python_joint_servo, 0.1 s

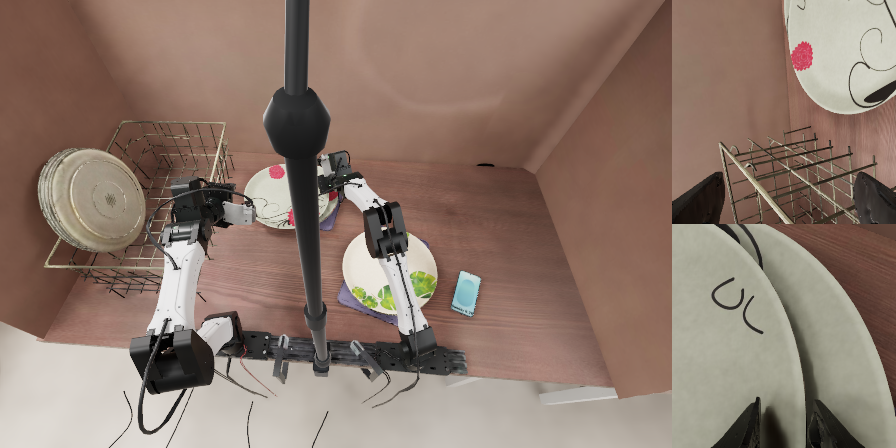R joints 25 151 127 -21 -10 -3, 596 58 44, 56 45 -70, 55 -83 -10, 21. L joints 12 59 53 -28 18 102, 333 279 266, 84 -11 -53, -52 8 -85, 63. Camera -180 -30 964, 54 2 -84, 8 -100 2
right.servo_j([0.433, 2.638, 2.209, -0.358, -0.183, -0.060])
right.gripper.move(0.021)
left.servo_j([0.213, 1.022, 0.920, -0.489, 0.321, 1.788])
left.gripper.move(0.063)

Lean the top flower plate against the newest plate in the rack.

right.servo_j([0.484, 2.628, 2.175, -0.347, -0.198, -0.021])
right.gripper.move(0.020)
left.servo_j([0.050, 1.012, 0.657, -0.254, 0.287, 1.728])
left.gripper.move(0.050)
